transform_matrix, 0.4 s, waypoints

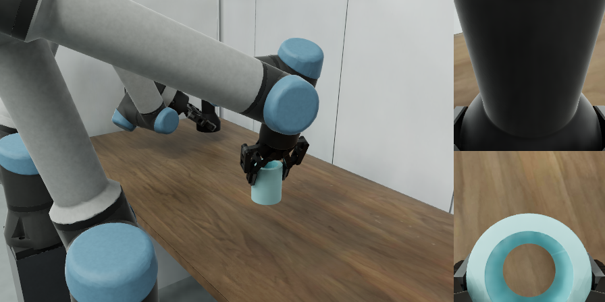R 389 -111 124, 10 38 -92, 97 -26 0, 60. L 593 419 63, 75 -30 -59, -37 -93 0, 77. Camera -161 -741 502, 54 76 -36, 82 -58 0
right matrix: 0.236 0.966 0.103 0.389 0.890 -0.257 0.377 -0.111 0.391 0.002 -0.920 0.124; gripper: 0.060
left matrix: 0.549 -0.367 0.751 0.593 -0.214 -0.930 -0.298 0.419 0.808 0.003 -0.589 0.063; gripper: 0.077

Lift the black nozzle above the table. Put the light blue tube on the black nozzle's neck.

right matrix: 0.185 0.972 0.142 0.414 0.892 -0.227 0.391 -0.086 0.413 0.055 -0.909 0.214; gripper: 0.020
left matrix: 0.380 -0.765 0.521 0.562 -0.449 -0.644 -0.619 0.258 0.809 0.001 -0.588 0.101; gripper: 0.037
